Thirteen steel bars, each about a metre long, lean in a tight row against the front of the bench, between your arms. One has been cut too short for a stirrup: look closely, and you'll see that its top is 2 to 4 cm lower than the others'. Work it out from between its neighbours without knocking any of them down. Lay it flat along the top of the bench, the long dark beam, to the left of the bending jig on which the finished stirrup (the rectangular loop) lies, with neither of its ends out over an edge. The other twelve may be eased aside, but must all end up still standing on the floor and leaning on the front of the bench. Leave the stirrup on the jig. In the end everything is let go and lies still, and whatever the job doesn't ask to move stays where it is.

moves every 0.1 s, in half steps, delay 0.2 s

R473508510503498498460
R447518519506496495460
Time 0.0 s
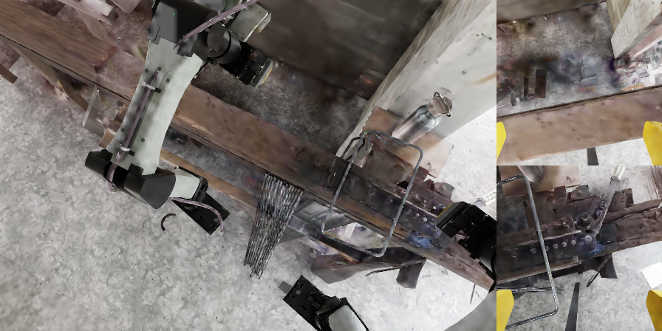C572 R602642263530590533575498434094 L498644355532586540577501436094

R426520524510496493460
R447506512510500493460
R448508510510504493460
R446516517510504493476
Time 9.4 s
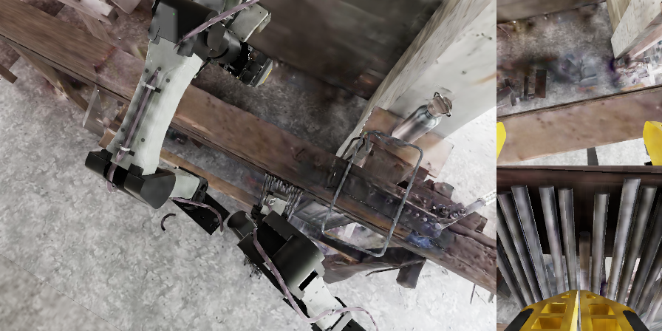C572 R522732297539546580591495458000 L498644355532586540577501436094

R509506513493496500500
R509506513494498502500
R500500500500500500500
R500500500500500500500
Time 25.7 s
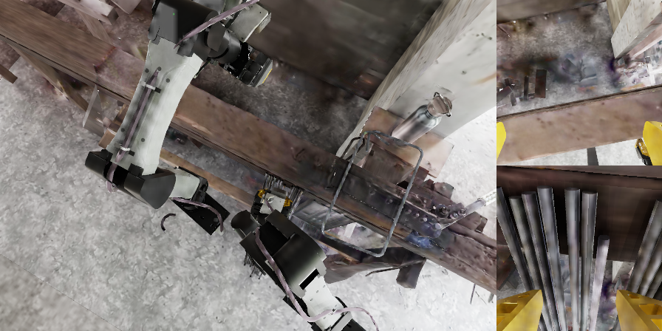C572 R519731298532547582594495467051 L498644355532586540577501436094

R458502511501486514500
R457502512499486516500
R453502514499482516500
R450500516499480516500
R455500516499482513500
R460500517498484511500
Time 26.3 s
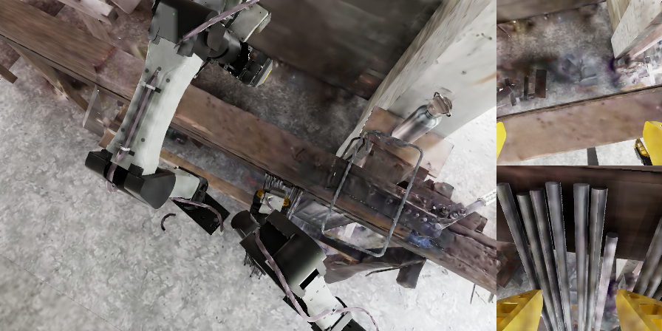C572 R518732298528548583595498470051 L498644355532586540577501436094

R463500517498484511500
R464498519498484511500
R464498519500486510500
R463496517501486512500
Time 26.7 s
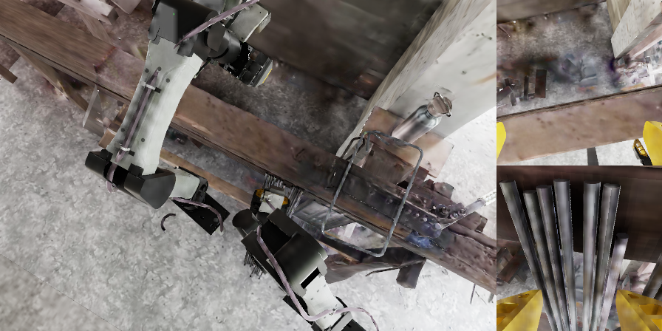C572 R517732299525551582596498472051 L498644355532586540577501436094

R463494517503488510500
R463494514503488510500
R463494514503488510500
R463494514503488510500
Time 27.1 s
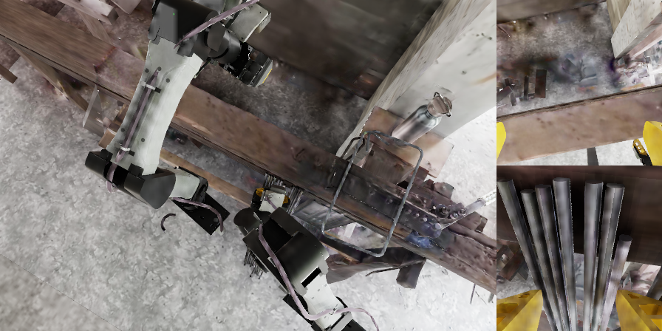C572 R517733299524551582596498473051 L498644355532586540577501436094

R465494513503488510500
R465494513503488510500
R465494513501490509500
R467496512501490509500
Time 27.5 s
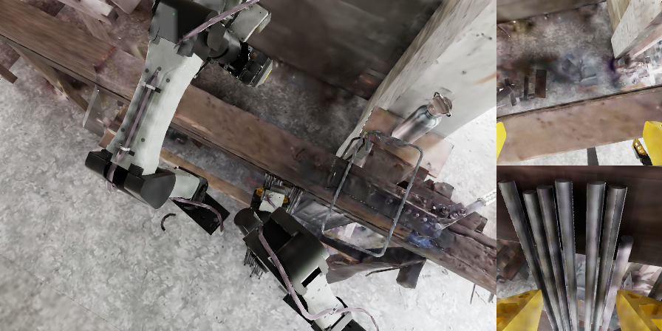C572 R517733300524551583596498473051 L498644355532586540577501436094

R467494512503490508500
R465494513504490509500
R465494513504490509500
R465494513504490509500
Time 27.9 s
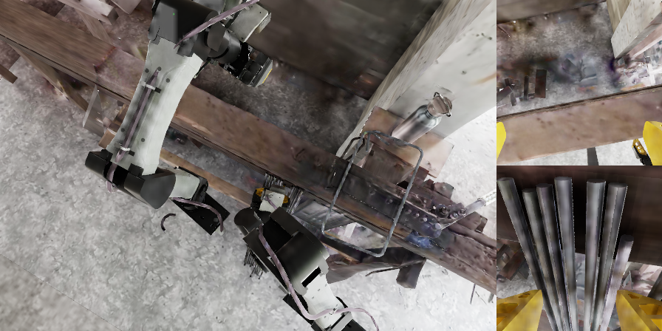C572 R517733300524551582596498473051 L498644355532586540577501436094

R467494512501490509500
R467496512501490509500
R467496512501490509500
R467494512503490508500
R467494512503490508500
R467494512501490509500
R467494512501490509500
R467494512501490509500
R465494513504490509500
R465494513504490509500
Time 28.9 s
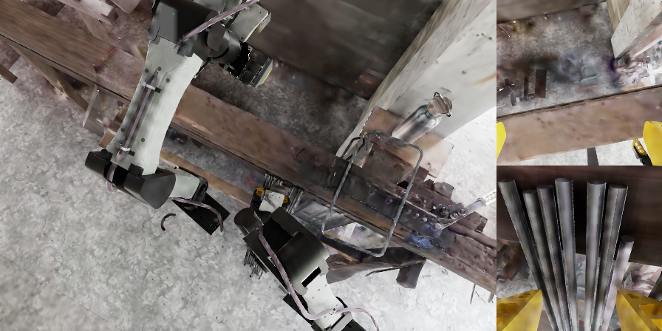C572 R517733300524551582596498473051 L498644355532586540577501436094

R465494513504490509500
R467496512501490509500
R467496512501490509500
R462492513504488509500
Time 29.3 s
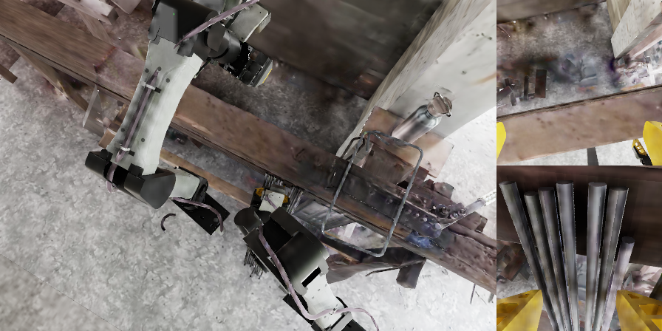C572 R517732300524551583596499473051 L498644355532586540577501436094

R456488515507486510500
R450488516505482511500
R449494515503478510500
R445496516498474511500
R441498518498472511500
R435496520499470516500
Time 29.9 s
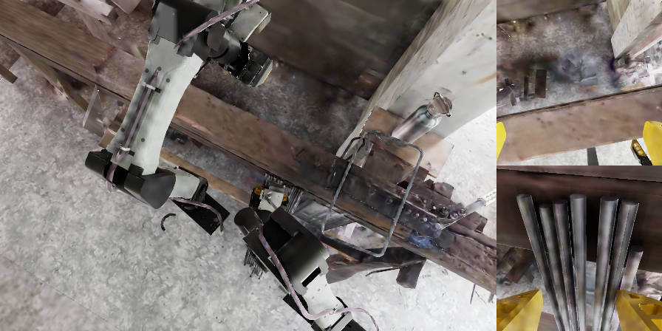C572 R516731301521550584597500476051 L498644355532586540577501436094

R429496522499466518500
R428494520499468518500
R424494521500466520500
R419492522500464520500
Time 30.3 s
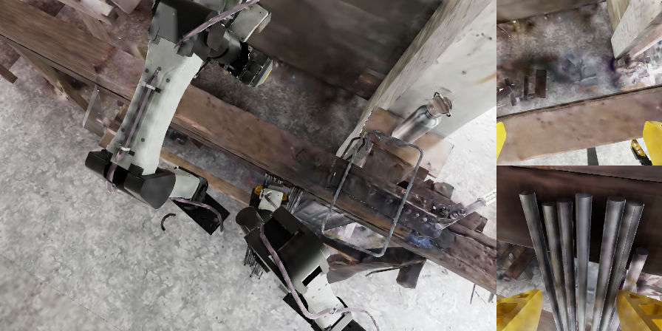C572 R516732301519551584598499479051 L498644355532586540577501436094

R418492523501464522500
R416492521501464522500
R425492520500466517500
R434492518501472514500
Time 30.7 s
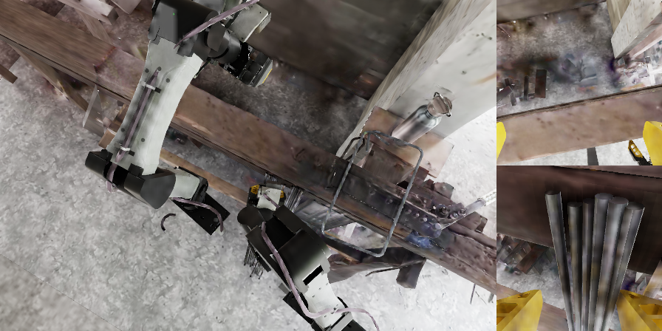C572 R512732302510552585599502487052 L498644355532586540577501436094

R437490516501474514500
R436490514502478516500
R438490513502478516500
R439488515503478515500
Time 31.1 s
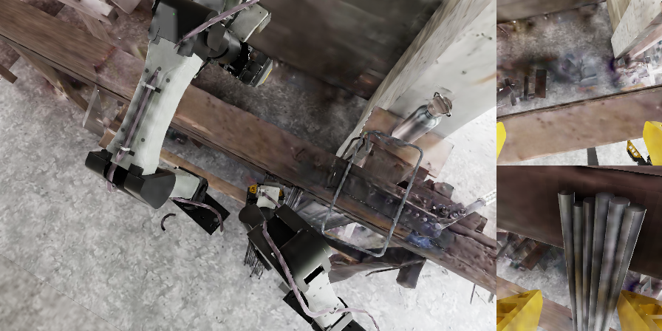C572 R512732303508553584599502489052 L498644355532586540577501436094

R439488515503478515500
R441488514503480515500
R442488512503480515500
R442488512503480515500
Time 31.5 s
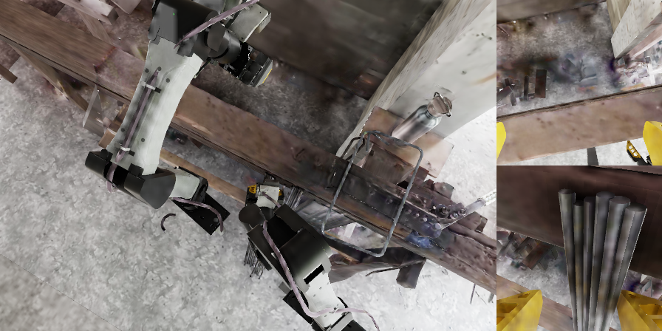C572 R512732303507554584599502490052 L498644355532586540577501436094

R442488512503480515500
R442488512503480515500
R442488512503480515500
R449490512503484515500
R461492508503488510500
R474498502501492504500
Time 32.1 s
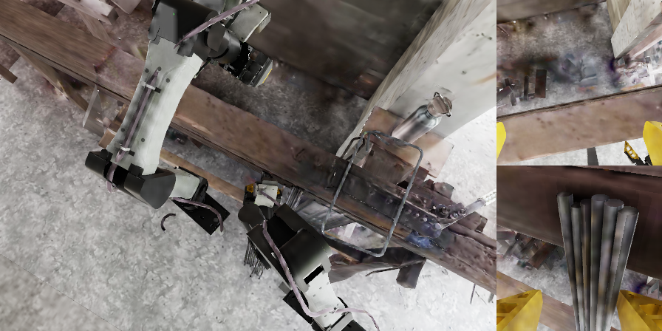C572 R508731304501553585600507494052 L498644355532586540577501436094

R483500497500494503500
R486500498
R488500497
R488500497
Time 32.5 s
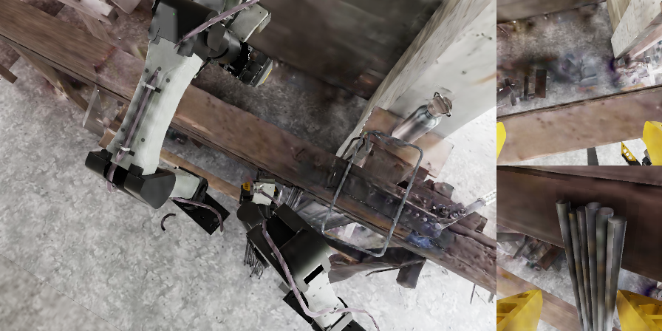C572 R507731305499552585600509496052 L498644355532586540577501436094

R488500497
R488500497
R488500497
R488500497
R490500497
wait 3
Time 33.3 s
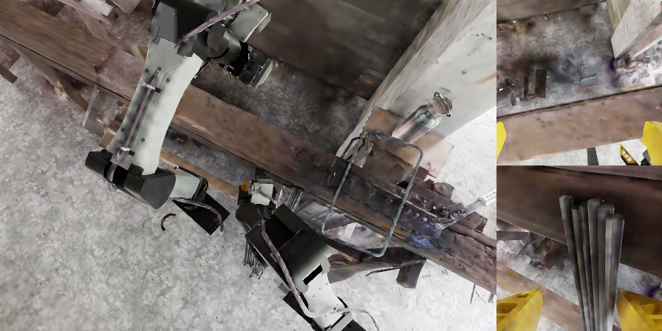C572 R505731305497552585600510498052 L498644355532586540577501436094

hold
R506502498499502496500
R509504496499502491500
R513504493499506491500
R516504491500510490500
R522500489503518490500
R529498486506526491500
R543496481509536489500
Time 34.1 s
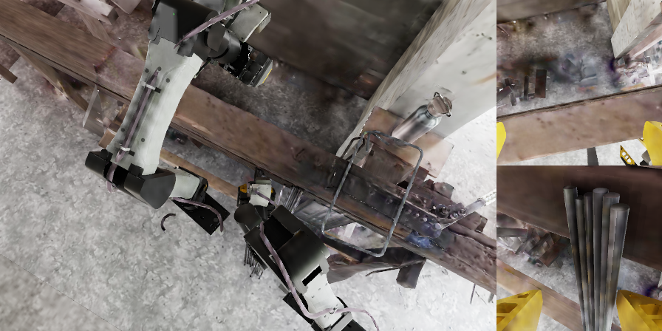C572 R504731303498553585600506499052 L498644355532586540577501436094

R556494479511544487500
R569494479512548486500
R577490484513550488500
R565488490513540491500
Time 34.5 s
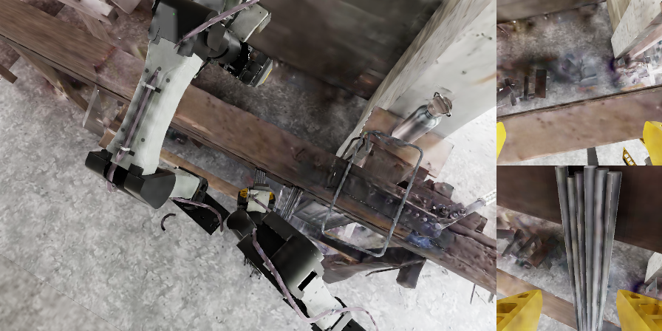C572 R507732299510552585599501487052 L498644355532586540577501436094

R561488493511536492470
R556490492511532492470
R556490492510530490486
R550490494510526493500
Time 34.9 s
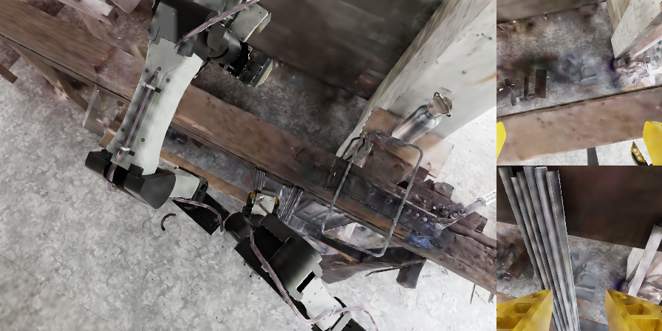C572 R513732298524550584597497474023 L498644355532586540577501436094

R547492493507524493500
R545494494507522493500
R546492496507522493500
R548492498507522493500
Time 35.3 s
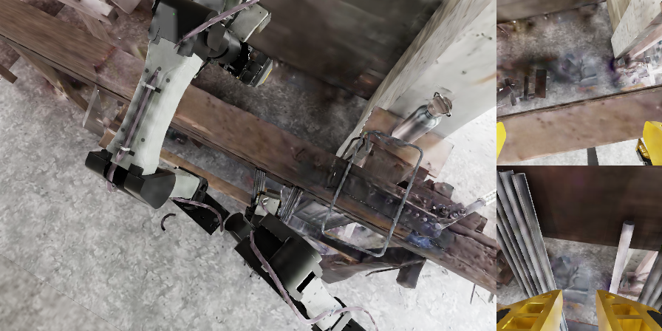C572 R515732297530548583595496468022 L498644355532586540577501436094

R549494496506522491500
R545492497504520492500
R539492499504516492500
R533490501505514494500
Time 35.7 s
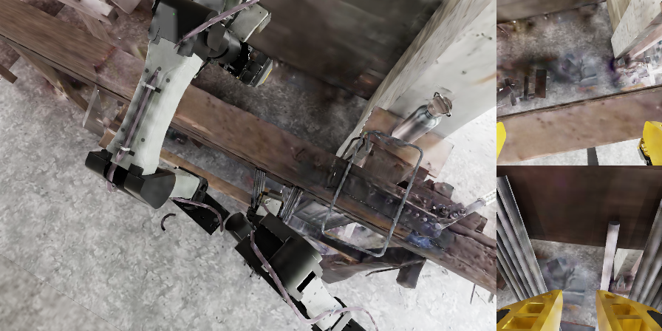C572 R518733296533548581593495465022 L498644355532586540577501436094

R531490502506514495500
R530490500506514495500
R530490500506514495500
R530490500506514495500
R530490500506514495500
R530490500505514494500
R526490501505512494500
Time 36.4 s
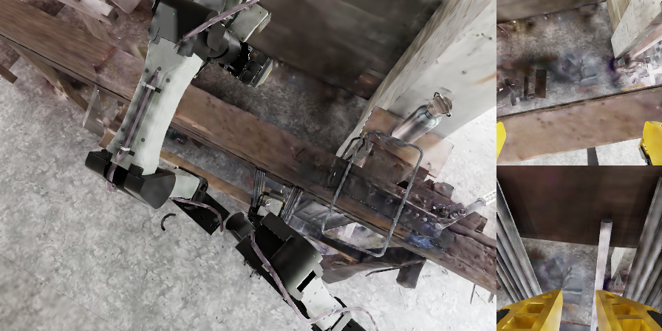C572 R518733296534547581593495463022 L498644355532586540577501436094

R523492501505510494500
R520492500505508496500
R520492500505508496500
R520494500504508495500
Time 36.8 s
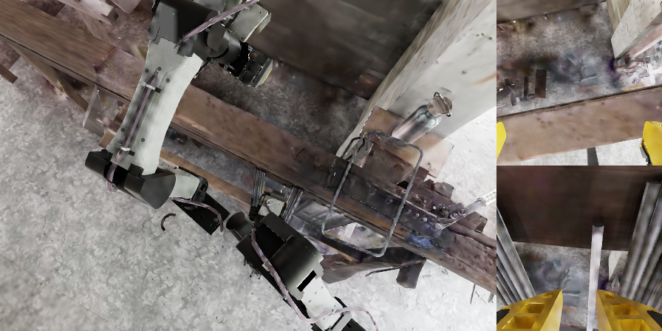C572 R519732296536546581592495462022 L498644355532586540577501436094

R522496499503508493500
R522496499503508493500
R522496499503508493500
R522496499503508493500
R522496499503508493500
R518496497502506496500
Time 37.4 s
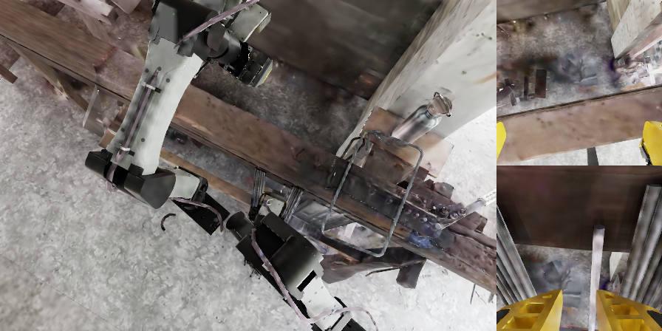C572 R519732297536546581592495461022 L498644355532586540577501436094

R512498496
R508500497
R506502495
R505502496
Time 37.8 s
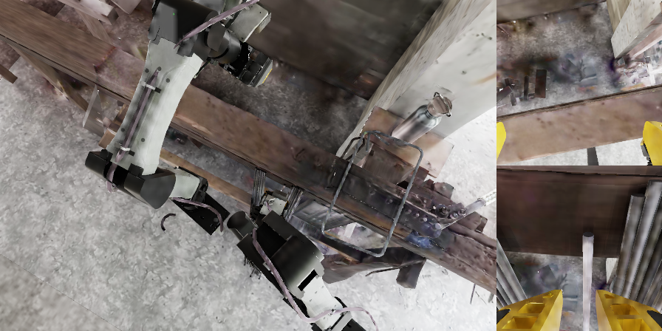C572 R521731297539544581591495459022 L498644355532586540577501436094

R505502496
R506504501
R506506508496498501500
R508508511494498502500
R504510512491494501500
R498510511492492503500
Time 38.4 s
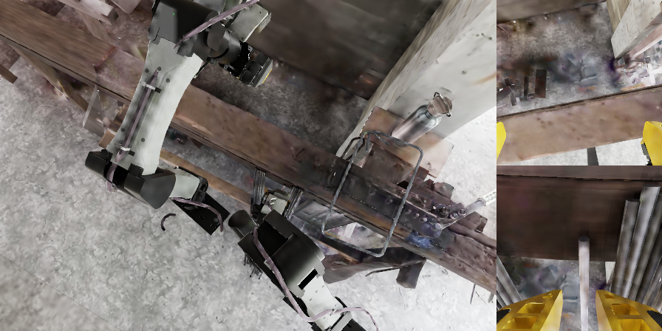C572 R523731298540544580590495457022 L498644355532586540577501436094

R500500500500500500500
R500500500
hold
hold
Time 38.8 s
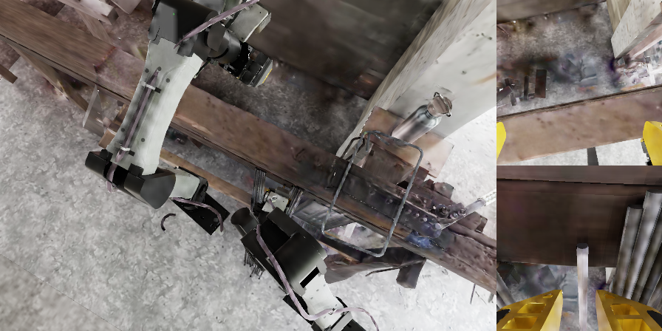C572 R522731299539545580591495459022 L498644355532586540577501436094

R501504502497498500494
R502506503496498501494
R501508504494496502494
R497508507494494502500
R496508508494492502500
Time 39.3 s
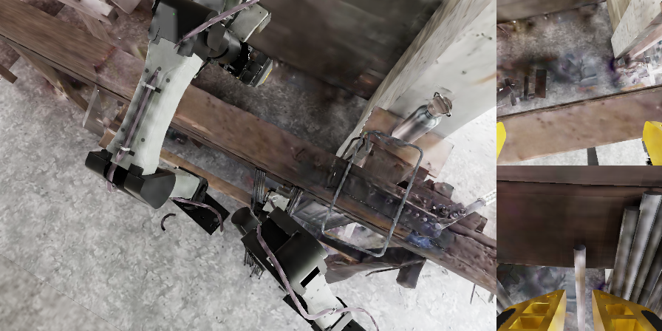C572 R523731299540545580591495458016 L498644355532586540577501436094

R493508510494492505500
R494508512494490505500
R500500500500500500500
R500500500
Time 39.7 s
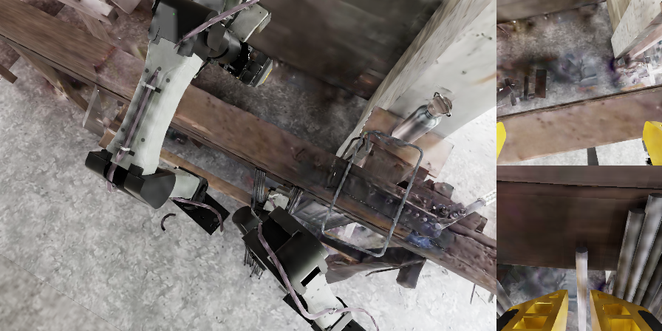C572 R523731299538546580591495459014 L498644355532586540577501436094

hold
hold
hold
R496504501498496501500
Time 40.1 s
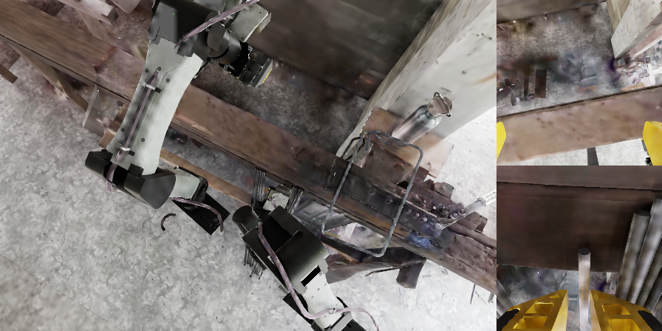C572 R523731300538546580591495460014 L498644355532586540577501436094

R491506501495494504500
R490508503495492504500
R485506506496490505500
R481508509495488506500
R483508510495486506500
R481508511493484507500
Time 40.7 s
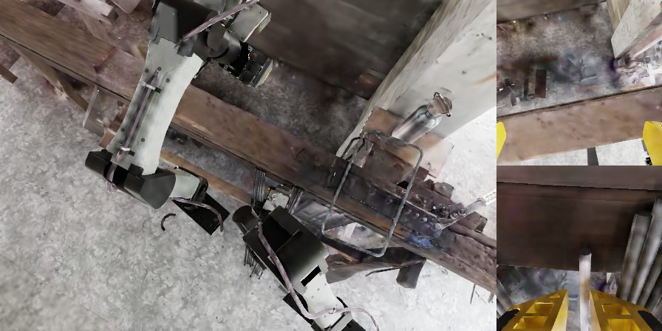C572 R523731300538546580591495460014 L498644355532586540577501436094

R500500500500500500500
hold
hold
hold
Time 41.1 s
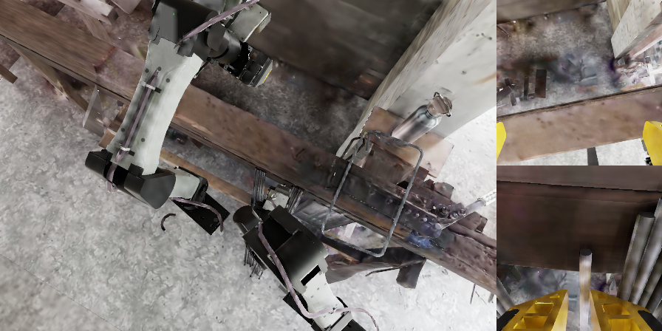C572 R523731300538546580592494460014 L498644355532586540577501436094

hold
R498500501500498500492
R498500501500498500492
hold
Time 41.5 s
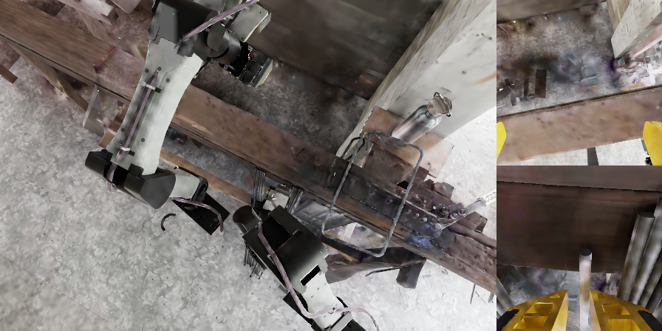C572 R523731300538546580591494460008 L498644355532586540577501436094

R497502502
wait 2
R496502501498498501507
hold
R492504496
R490506493498498504500
R490504493
R486504495498494504500
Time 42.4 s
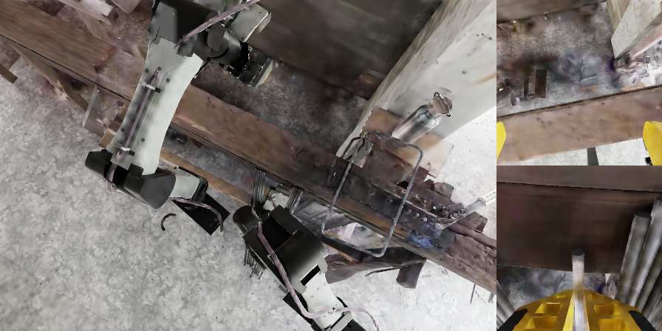C572 R523731300539545580591494459005 L498644355532586540577501436094

R480504497498492504500
R476504498496488505500
R471504501497484507500
R473504500497486507500
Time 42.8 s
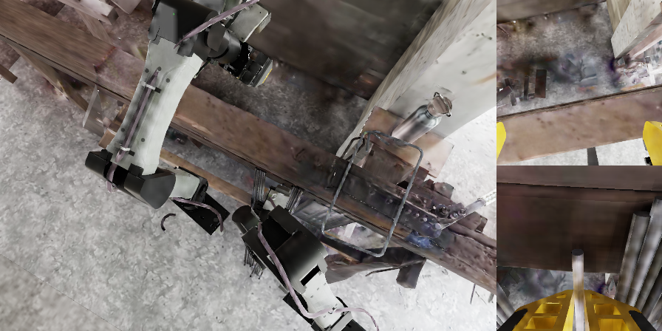C572 R523731300539545580591494459005 L498644355532586540577501436094

R479504498496488505500
R482504496496490505500
R482504496496490505500
R482504496496490505500
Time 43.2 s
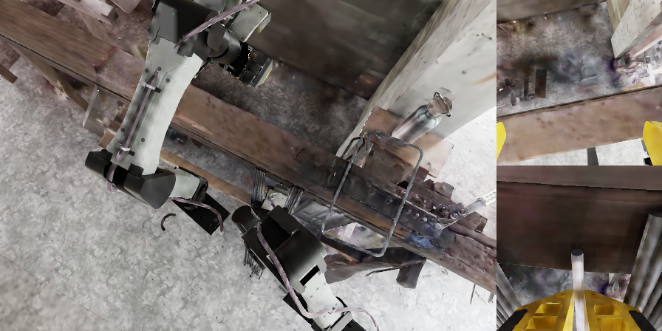C572 R521731300536546581592495461005 L498644355532586540577501436094

R482504496498490504500
R482504496496490505500
R486504495497492502500
R491504494497494502500
R491504494497494502500
R491504494497494502500
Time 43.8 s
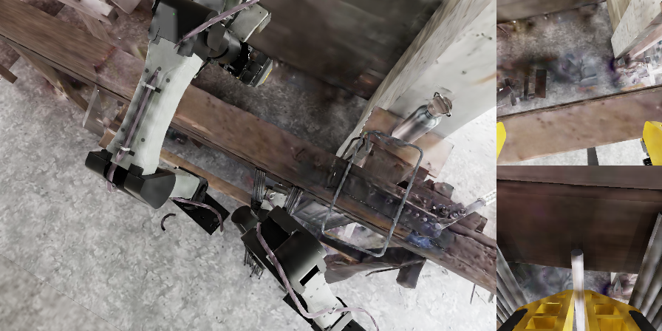C572 R520731301535546582593496463005 L498644355532586540577501436094

R491504494498494504500
R491504494497494502500
R492504496497496502500
R492504496
R492504496
R492504496
R492504496
R492504496
R492504496
R495504496
R495504496
R496504498
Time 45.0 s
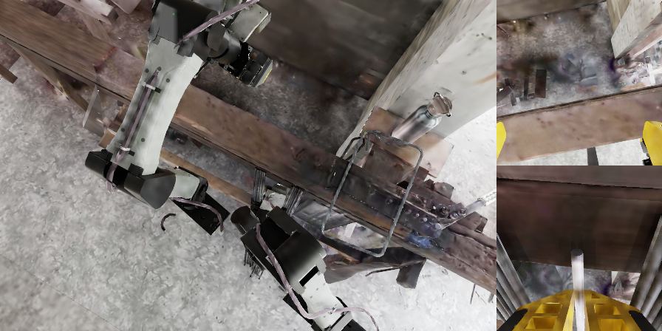C572 R520731300534546582593496464005 L498644355532586540577501436094

R498504497
R497506500496496505500
R498510501495496506500
R500510503494496505514
R498510504494494505509
R502506506495496504500
R510500510
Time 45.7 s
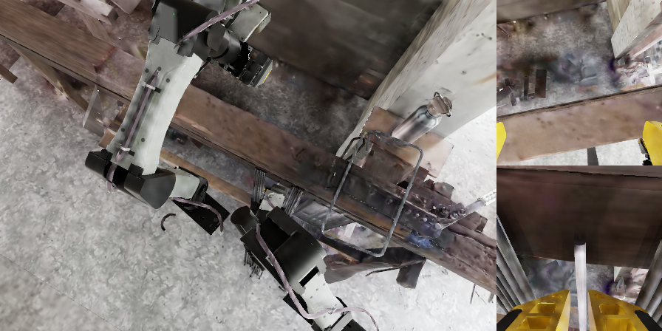C572 R518733300530549582594497467016 L498644355532586540577501436094

R514498512498500501500
R516498515
R516496515499500498500
R516494515500498497500
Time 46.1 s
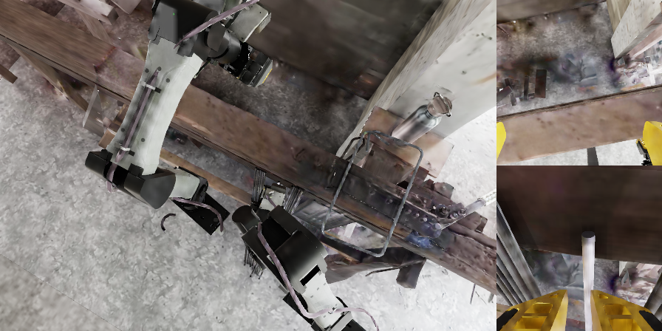C572 R518734301527552581595499469015 L498644355532586540577501436094

R516494515
R500500500500500500500
hold
hold
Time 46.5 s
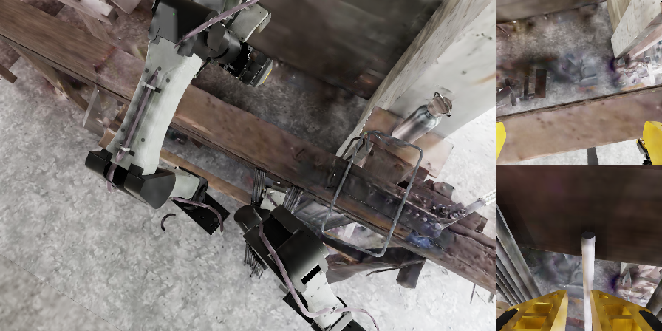C572 R518734301526552581595499470015 L498644355532586540577501436094

R504496505
R504494505
R504494505
R507494503503504498505
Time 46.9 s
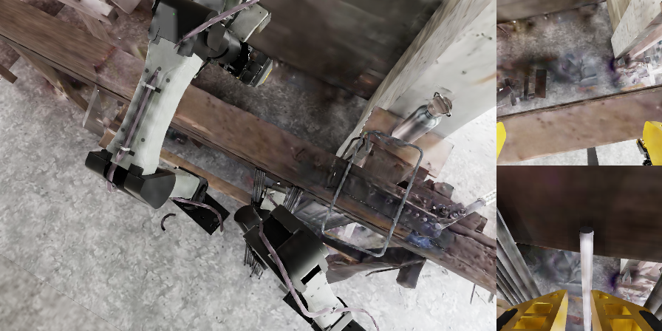C572 R518735300526554580595499470015 L498644355532586540577501436094

R510492500504506495505
R511494502504506495500
R512492506504504495500
R514492509503504498500
R517494513
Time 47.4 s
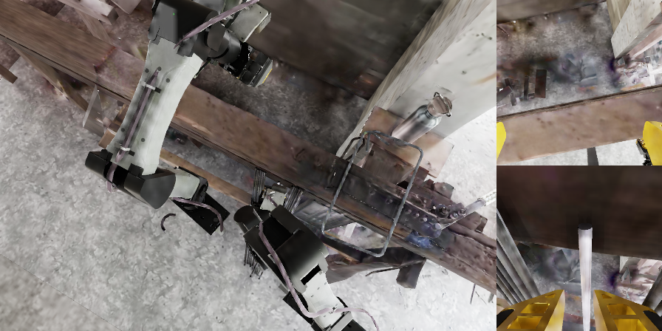C572 R518735300526554580595498470019 L498644355532586540577501436094

R513494515502500499500
R515496517499498498500
R515498517498496497496
R513498518
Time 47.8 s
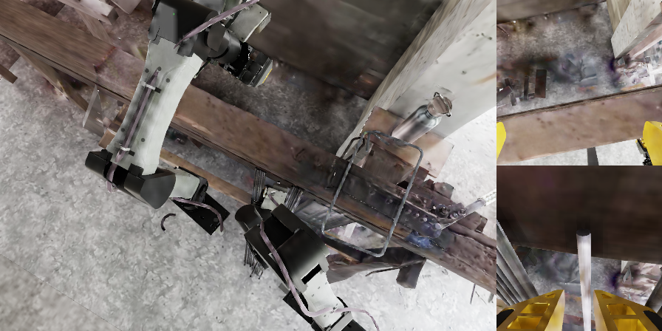C572 R519735301525554580595500470019 L498644355532586540577501436094

R511496515
R510496510
R509496509
R509496509
